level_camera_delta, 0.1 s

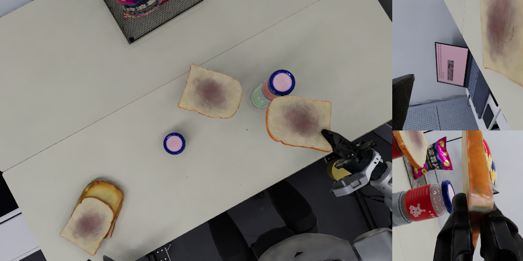R 271 712 27, -82 2 57, 14 -96 23, 3. L -247 885 -285, -62 26 74, 17 97 -20, 83. Camera 986, 0 100 5, 100 0 0

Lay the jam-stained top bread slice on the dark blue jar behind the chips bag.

R491503542513506491497 L500531485502503500501
